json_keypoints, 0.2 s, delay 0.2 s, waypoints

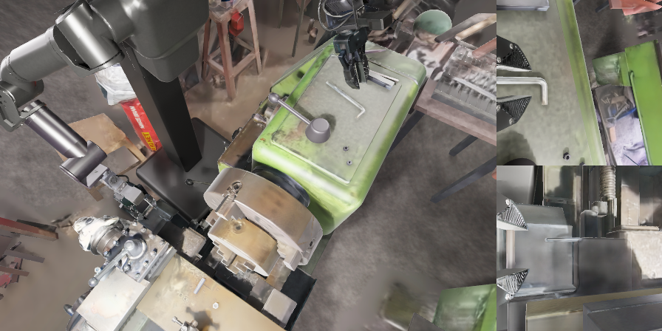R 133 -409 -321, 40 5 -92, 13 -99 0, 47. L 504 289 100, 57 -7 -82, -12 -99 0, 31. Camera 661 -423 833, -28 33 -90, 76 65 0
{"right": {"points": [85.6, -414.6, -211.0, 128.6, -375.6, -321.1, 137.4, -441.6, -320.9]}, "left": {"points": [435.9, 298.0, 197.8, 501.2, 264.1, 99.7, 507.5, 314.4, 99.6]}}

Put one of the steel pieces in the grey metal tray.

{"right": {"points": [86.1, -414.2, -222.2, 129.4, -369.8, -331.7, 139.5, -444.8, -332.0]}, "left": {"points": [435.7, 298.5, 197.9, 500.5, 263.8, 99.5, 507.1, 315.5, 99.5]}}
